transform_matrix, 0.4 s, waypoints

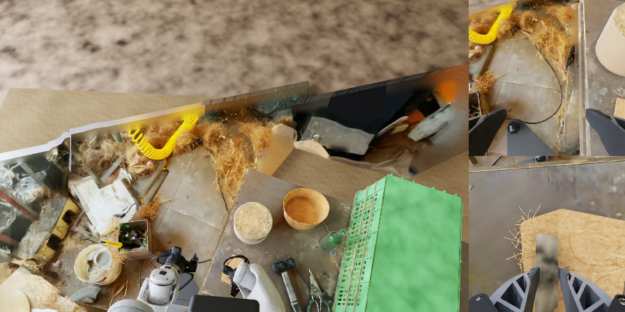R 202 -32 29, 7 20 -98, 94 -35 -1, 21. L 264 184 180, 58 -13 -81, -17 -98 3, 82. Camera 59 -8 1447, 46 2 -89, 8 -100 2
right matrix: 0.341 0.938 0.065 0.202 0.917 -0.347 0.198 -0.032 0.208 -0.007 -0.978 0.029; gripper: 0.021
left matrix: 0.799 -0.174 0.576 0.264 -0.124 -0.984 -0.125 0.184 0.589 0.028 -0.808 0.180; gripper: 0.082

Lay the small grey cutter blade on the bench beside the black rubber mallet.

right matrix: 0.341 0.938 0.065 0.159 0.917 -0.347 0.197 -0.122 0.207 -0.008 -0.978 0.040; gripper: 0.000
